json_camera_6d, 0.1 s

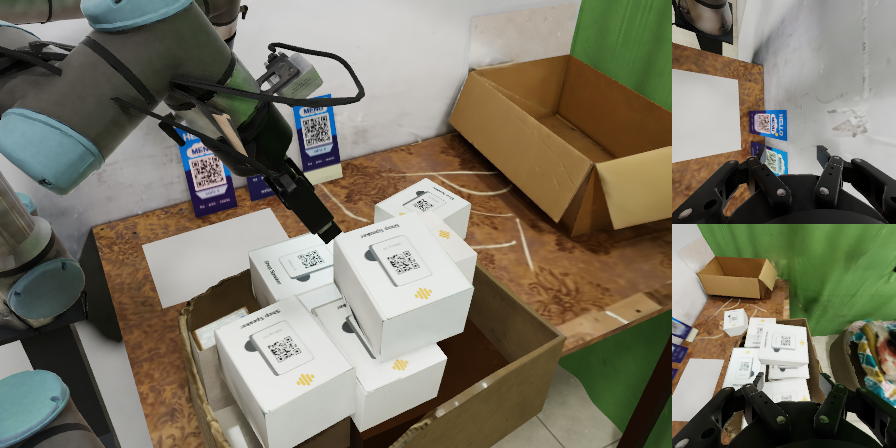R -23 -10 697, 45 56 70, 44 54 -72, 87. L -254 -285 1230, -25 37 90, -37 -89 26, 81. Camera 854, 0 -79 -61
{"right": {"position": [-0.023, -0.010, 0.697], "rotation": [0.776, -0.631, 0.002, 0.443, 0.541, -0.715], "gripper": 0.087}, "left": {"position": [-0.254, -0.285, 1.230], "rotation": [-0.897, 0.262, -0.356, -0.365, -0.893, 0.262], "gripper": 0.081}}

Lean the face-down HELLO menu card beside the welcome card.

{"right": {"position": [-0.023, -0.010, 0.697], "rotation": [0.775, -0.631, 0.002, 0.443, 0.541, -0.715], "gripper": 0.087}, "left": {"position": [-0.252, -0.306, 1.205], "rotation": [-0.897, 0.258, -0.359, -0.361, -0.896, 0.260], "gripper": 0.087}}
